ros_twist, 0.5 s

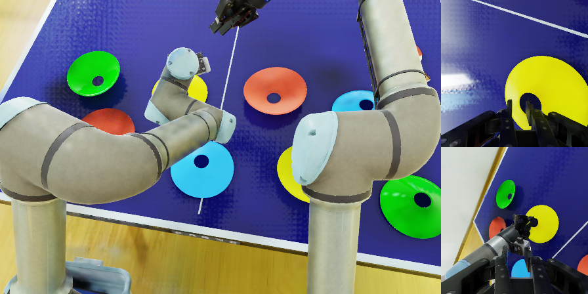R 728 55 306, -17 69 -71, 39 -61 -69, 30. L 745 199 78, 52 19 -84, -79 -28 -55, 25. Camera -3 24 1023, 47 3 -88, 1 -100 -3

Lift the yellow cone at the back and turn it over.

right_twist: {linear: {x: 0.000, y: 0.000, z: 0.000}, angular: {x: 0.00, y: 0.00, z: 0.00}}
right_gripper: {position: 0.030}
left_twist: {linear: {x: 0.022, y: 0.010, z: -0.042}, angular: {x: 0.00, y: 0.00, z: 0.00}}
left_gripper: {position: 0.025}
